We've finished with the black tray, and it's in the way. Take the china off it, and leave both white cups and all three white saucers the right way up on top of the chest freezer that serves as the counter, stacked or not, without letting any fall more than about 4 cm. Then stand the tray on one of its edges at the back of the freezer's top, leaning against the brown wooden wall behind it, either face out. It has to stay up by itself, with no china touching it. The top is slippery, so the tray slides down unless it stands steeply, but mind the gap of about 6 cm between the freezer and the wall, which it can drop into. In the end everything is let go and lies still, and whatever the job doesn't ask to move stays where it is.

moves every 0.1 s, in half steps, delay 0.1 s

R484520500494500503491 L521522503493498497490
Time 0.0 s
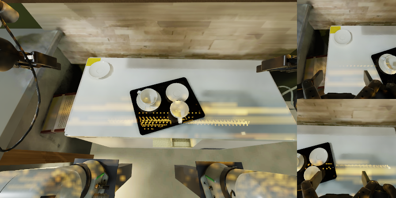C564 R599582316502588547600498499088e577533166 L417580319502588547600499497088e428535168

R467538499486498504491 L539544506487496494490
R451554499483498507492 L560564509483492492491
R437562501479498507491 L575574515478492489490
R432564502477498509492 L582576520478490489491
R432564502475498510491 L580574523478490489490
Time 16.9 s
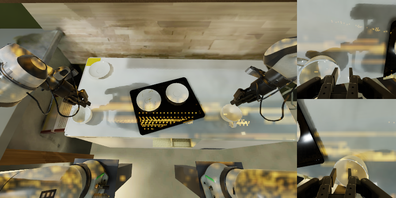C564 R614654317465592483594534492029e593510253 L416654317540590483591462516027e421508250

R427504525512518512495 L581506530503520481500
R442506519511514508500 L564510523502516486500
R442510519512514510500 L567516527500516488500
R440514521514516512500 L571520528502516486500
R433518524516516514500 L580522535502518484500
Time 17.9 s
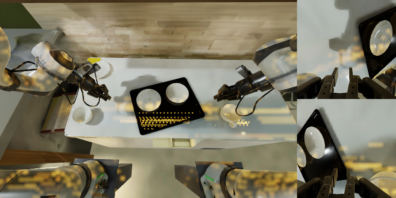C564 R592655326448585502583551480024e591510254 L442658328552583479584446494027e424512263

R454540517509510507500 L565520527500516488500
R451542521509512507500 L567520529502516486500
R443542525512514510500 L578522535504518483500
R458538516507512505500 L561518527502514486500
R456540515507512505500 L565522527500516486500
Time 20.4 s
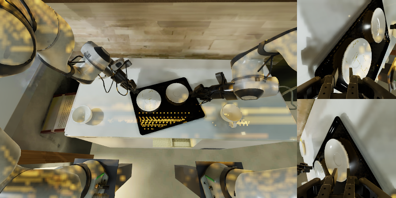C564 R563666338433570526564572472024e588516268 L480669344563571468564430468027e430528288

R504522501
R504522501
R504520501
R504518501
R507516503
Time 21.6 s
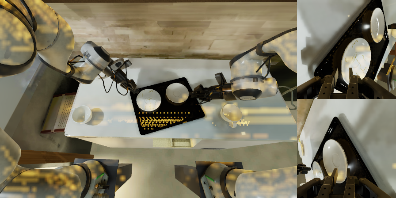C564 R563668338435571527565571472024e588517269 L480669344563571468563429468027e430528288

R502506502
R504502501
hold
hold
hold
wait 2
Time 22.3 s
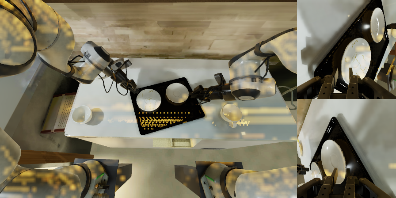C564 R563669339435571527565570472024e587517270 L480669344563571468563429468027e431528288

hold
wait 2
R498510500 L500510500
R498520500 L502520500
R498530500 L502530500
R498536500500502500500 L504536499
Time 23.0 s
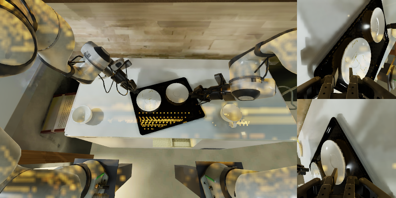C564 R563669339435571528565570472024e587518271 L480669343563571468563429468027e431529288

R494534503 L506536501
R493528505 L508532501
R487520508 L514524500
R481512511 L518516499
R477506511 L520510497
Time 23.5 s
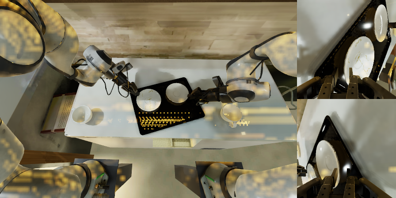C564 R563674339435571528565571472024e587520275 L481673342563570467562428469027e431531290

R477504509 L522508497
R481502507 L518508495
R481502507 L517508493
R481502507 L517508491
R483502507 L515508490
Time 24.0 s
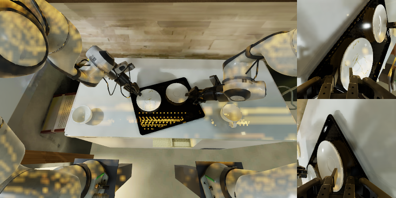C564 R559674340435571528565571472024e586521276 L484674342563570467562428468027e432531290

R488504504 L511508490
R492504501 L507508491
R496504501 L503508492
R496504501 L501508494
R496502501 L501506494
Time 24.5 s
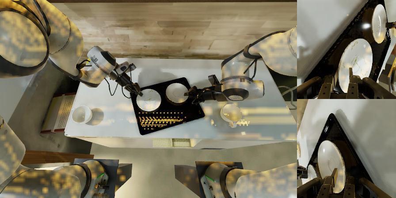C564 R558674341435571528565571473024e585521276 L485674341563570467562429468027e433531290

R496502501 L499502496
R496502501
R496502501
R496502501
R496502501
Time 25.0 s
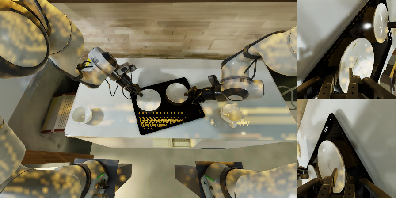C564 R558675341435571528565570473024e585521276 L486675341563571468563430467027e433531290

hold
hold
hold
R504500501
hold
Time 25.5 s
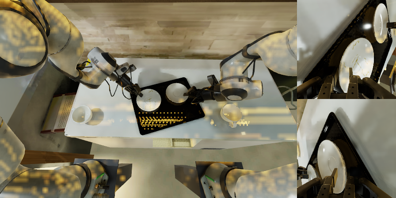C564 R557675341436571528566570472024e585521276 L485675341563571468563429468027e433531290

hold
hold
hold
hold
R500500500500498502476 L500498498500502500472
R500500500500498502476 L500498498500502500472
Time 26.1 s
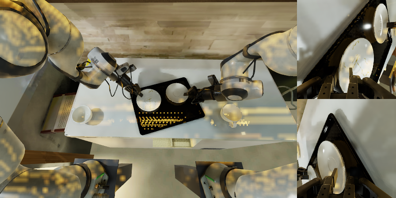C564 R558675341436571528565570472024e586521276 L486675341563571468563429468027e432531290

R500500498500498500476 L500498498500502500473
R498500498500498502491 L500498498500502500487
R500500498500498500493 L498500500500500500492
R499500496500498500493 L498500498500500500492
R499500496500498500493 L498500498500500500492
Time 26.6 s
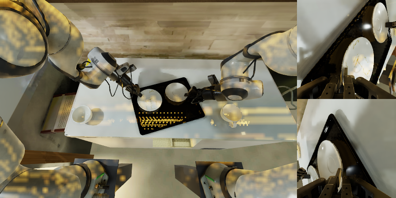C564 R558675342435571528565571472008e586521276 L486675341563571468563429468008e432531290

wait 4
R499494496 L498492498
R499486496 L498484498
R499468496503498510493 L498468498495500491493
R499452496509498521493 L498454498489500481493
R499436496513498530493 L496444501483500470493
R505428493517498536494 L497440507483500464494
R509442491514498526500 L500456512487500470500
R504458487511498517500 L508472515495502479500
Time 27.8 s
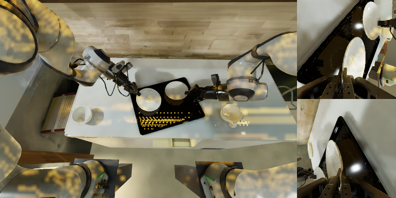C564 R557669343426560532554580474004e589521276 L484667339570561463555421475004e429530290

R498472486507496507500 L516490516498502484500
R490476485507494503497 L522498513500504488496
R490478485506494501497 L522500513501504490496
R490478487506494501497 L518500515501502490496
R490478487504494501497 L515500516501502490496
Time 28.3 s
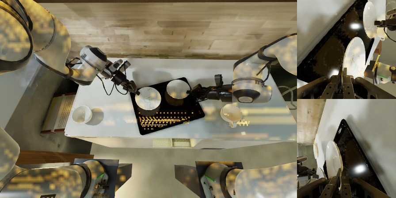C564 R559667343424556534550583475004e592521276 L484664339572558462552418476004e427530290

R490478487504494501497 L515500516501502490496
R490478487504494501497 L515500516501502490496
R490478487504494501497 L515500516501502490496
R490478487505494503497 L515500516501502490496
R490478487505496503497 L512502514501502492496
R492480489504496501497 L508504511499502494496
R495480491 L503502506
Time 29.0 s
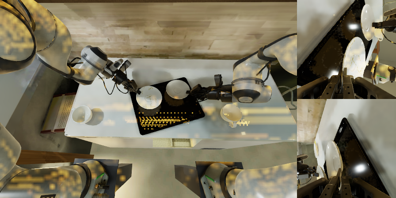C564 R558667342424555533550583476004e592521276 L485664340574555462549417475004e427531291

R495480491
R495480491
R495480491
R495480491
R497482492
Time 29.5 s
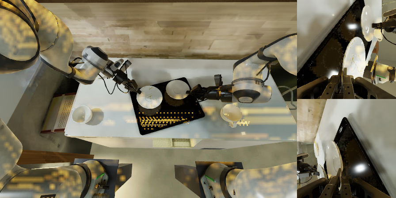C564 R558666342423555533550583477004e592521275 L486665341574554461548416475004e427533292

R499484494
R499488496
R502494498
R502496498
hold
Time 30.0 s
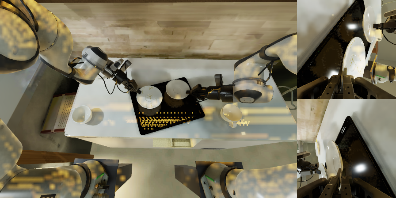C564 R557664341423555533550584478004e591520274 L486664341575554461548416475004e426533292

hold
R529500508 L473500498
R557500518 L447500498500504500496
R583500530 L424502495500506500496
R597500542 L410502493500510502496
R602504548 L404506492501512504496
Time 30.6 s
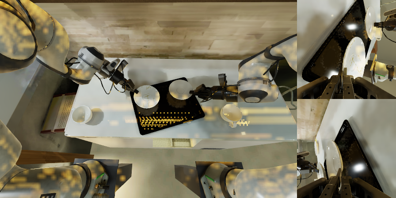C564 R564664341423555532552583480004e593520274 L480664341576553461547415475004e424533292

R602510550497504505497 L406506492501512504496
R600518548497504505497 L410508491499512504496
R600526548495502505497 L411510489499514504496
R598528548494502503497 L411512489499514504496
R600530550494502503497 L412514491499514504496
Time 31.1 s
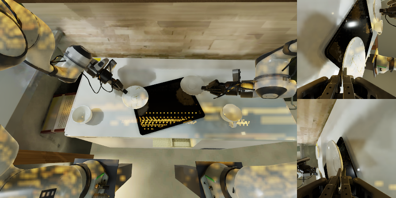C564 R582661347423555534552584481004e599522274 L463663340574553459546415473004e419533292

R600528550494502503497 L410516491499514504496
R600528550495502505497 L410516491499514504496
R602528548495502505497 L408516493497514505496
R602528548495502505497 L408516493497514505496
R602528546494502503497 L408516493497514505496
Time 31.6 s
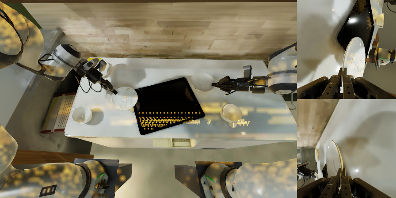C564 R599662353424555534552583481004e605527278 L448663340572554456545416470004e414535292

R602530548494502503497 L412520493499514504496
R604530547494500503497 L414524493499514504496
R602530546495500505497 L418526492497514505496
R591548541495500505497 L438540493497512505496
R580566537495502505497 L457556494497510505496
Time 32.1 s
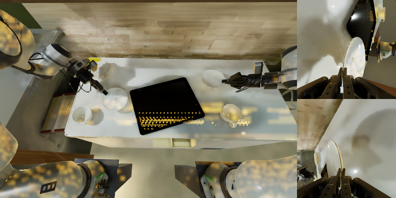C564 R616662359424555534552583480004e612534282 L433665339570554453543416468004e409538294

R552576527495500505497 L475556494497510505496
R529578520495500505497 L483552494497510505496
R515568516495500505497 L485544496499508504496
R508556515 L486536498499508506496
R506540515499500504520 L486526498499508506520
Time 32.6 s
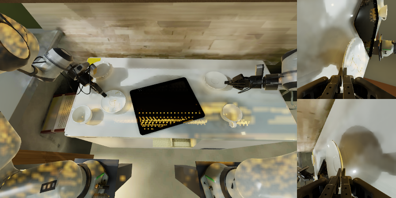C564 R624670361424556533551583479004e617542286 L431671339570552452542415469004e407543297

R506528515501500504520 L486520498499508508520
R506522515501502504520 L487518496499508508520
R508522513500502502510 L487516494499508508509
R508524511 L487516494499508508500
R508524511 L487516494499508508500
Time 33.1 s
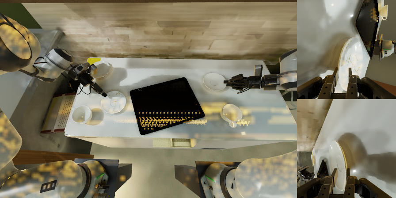C564 R624671362423555533551583479024e618544287 L430672339570552451542415468024e407544298

R508524511 L487516494499508508500
R508524511 L487516494499508508500
R508524511 L487516492499508508500
R507524509 L491516495499506506500
R505518507 L496514499
R503510506 L498514500
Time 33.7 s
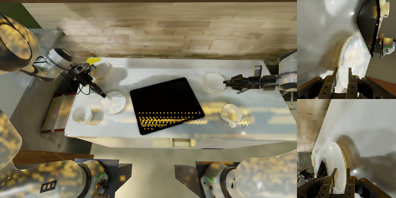C564 R624674363423555533550584479024e619545288 L429673338568553450542415468024e407544298

R501502504 L498514500
R519482495 L480492513
R536464485 L464472528
R519446467500492498500 L488444512501486504500
R493430451498482498500 L517420489499470506500
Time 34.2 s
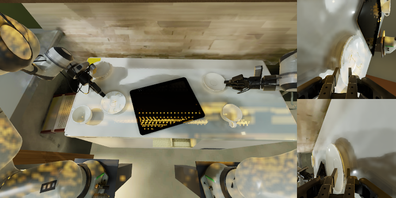C564 R627673363423554533550584479024e620546288 L427672340567555449543416466024e407544297

R460434445497476496500 L545418461499460506500
R434446447497476494500 L568416443501454506500
R419462445497476494500 L579420430501454506500
R430476452497484494500 L562438440501464506500
R428482448499478494500 L568456437501462506500
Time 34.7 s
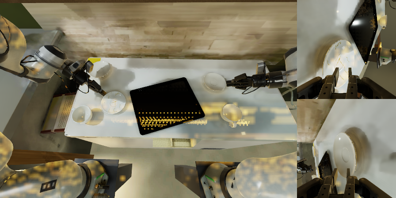C564 R622665357420555523553583485024e618541285 L433662336573556461550417475024e409532289

R427486444501474492500 L574470441501460508500
R429488444501472490500 L576478442501458506500
R419488441501468490500 L581486433501456508500
R412488438502466488500 L581490431501454508500
R414488440502468490500 L575492434501456510500
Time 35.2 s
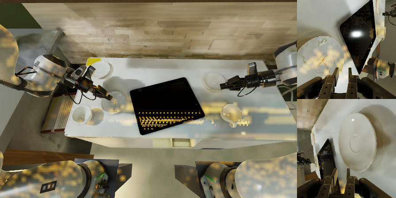C564 R610665351418557509556582493024e613537285 L445659328579557476555418485024e414521278

R416490440502470490500 L575496430501456510500
R422490439502470490500 L573502431501458510500
R426490438502468490500 L572506429503458510500
R426492438502470490500 L572510425503458510500
R426494440502472490500 L569512423503458510500
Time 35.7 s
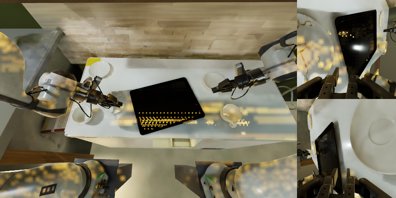C564 R596665344420559494559580504024e606534285 L460663319580559495559420500024e420515269

R426496440502474490500 L565512422504460512500
R448494449503482492500 L540504440503472510500
R455504452505482491500 L532506445503474510500
R461512453505484493500 L526506458503472510500
R463518453503484493500 L526510460503472510500
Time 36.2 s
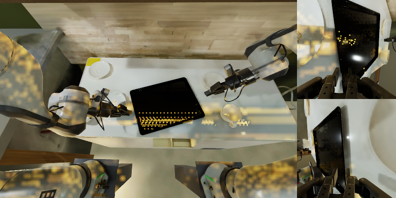C564 R585666338423562484561579512024e601531284 L473667309578561510560421511024e427512265

R463518455503484493500 L524512456501476510500
R472514462503488493500 L513506462501482508500
R479516469503490495500 L502510471503486508500
R488516473501494496500 L493514481503490506500
R493518477501496496500 L490518485503492506500
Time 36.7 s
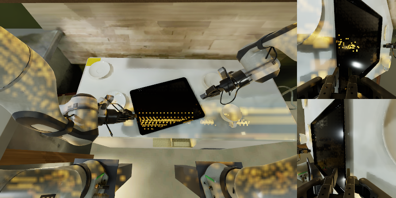C564 R580670335425563480561578516024e599531285 L479669305576563518560422517024e430512265

R495522479501496496500 L492522485501494506500
R493524479501496496500 L494526485499494504500
R491524479 L496530484499494504500
R491522481 L496530488499494504500
R491516483 L497526492499494504500
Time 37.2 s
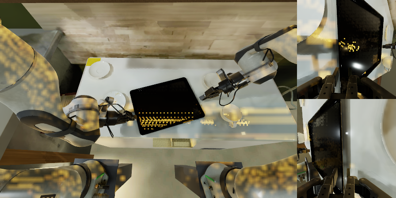C564 R580673334425563479561577516024e599532286 L479672303575563520561422516024e430513267

R494510485 L495520495499494504500
R494506487 L495514495499494504500
R494504489 L493512495501494504500
R494502489 L493510495501494504500
R494500489 L493510493501494504500
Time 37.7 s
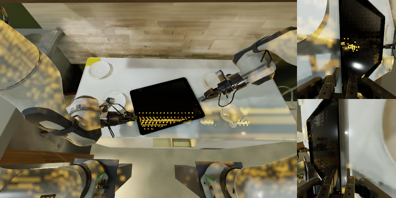C564 R579674333426564478561577517024e599533287 L479673303575563520561422517024e430515269

R497498490 L493510493499494504500
R499498492 L493510493499494504500
R499496492 L493510493499494504500
R499496492 L493510493499494504500
R499496492 L493510493499494504500
R499496492 L493508491501496504500
R499496492 L495506491
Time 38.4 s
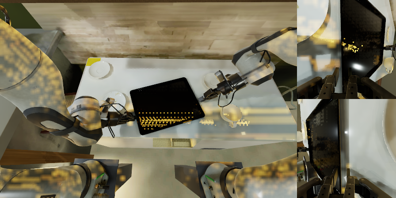C564 R579675333426564478562577517024e599533287 L479674303574563521561423518024e430515270

R499496494 L495502493
R499494496 L493500493
R497494496 L493500495
R498494498 L493500495
R498494498 L493500495
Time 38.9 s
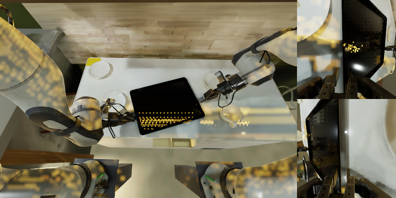C564 R579675332427564478562577518024e599533287 L479674303574564521561423518024e430515270

R500494498 L493500495
R500494498 L493500495
R500494498 L495498495
R498494500 L495498497
R498494502 L496498499
R497496505 L498496500
R499498504 L498496500
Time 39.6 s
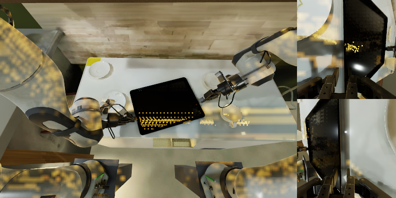C564 R579675331427564478562576518024e598532286 L479675302574564521562423518024e430515270

R499498504 L498496500
R499498504 L498496500
R488502502 L505500503
R480506499 L511504506
R469508496 L522506511
R463508495 L532508511
R459508494 L541508514
R458508492 L545508516
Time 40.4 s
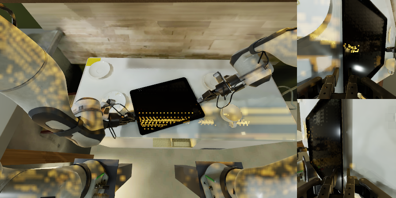C564 R576675330427564478562577518024e597532286 L480675303573564523562423518024e431515271

R469508495 L536508513
R479508497 L524508511
R488508500500502500476 L513506508498502500476
R490508501500502502476 L509506509498502500476
R490508501500502502476 L509504509498500500476
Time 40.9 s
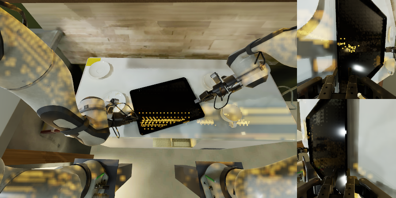C564 R573675330427565479563576518017e596531285 L483676304573565522562424518016e433516272

R484500498499500504491 L518498512499500496491
R482498501 L520496513499500496495
R484498500 L520496513499500496495
R484498500 L520496513499500496495
R484498500 L520496513
R484498500 L520496513
R482498501 L520496513
R482498501499500506496 L520494513
R492496503499500506496 L509494509
R503496506499500506496 L499492504
R503496506499500506496 L499492504
R503486506499500506496 L499484504
R503478504499500506496 L499474504
R503464506499500506496 L499462504
R503452506499500506496 L499448504
R503454504499500506496 L499448504
R500458502497500507496 L498452502
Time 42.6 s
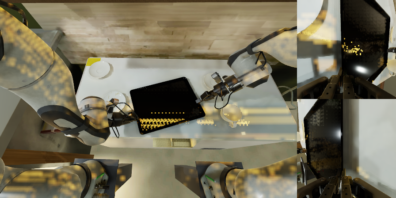C564 R574675330428566480564575518005e596530285 L483676304572566522563425519005e433516271

R499468496497498505496 L495460497
R497476492495498505496 L493466491
R497480490495498505496 L492470489
R497482490495498505496 L494472489
R497482492495498505496 L495472491
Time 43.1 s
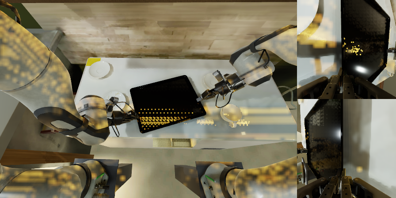C564 R574673331427566481563575519005e596529284 L483674305572565523563424519005e433514269

R497482492495498505496 L495472491
R497482492495498505496 L495472491
R497482492495498505496 L495472491
R497482492495498505496 L495472491
R497482494495498505496 L495472493
R497484496 L495476497
R500488502 L496482501
R501492504 L497488505
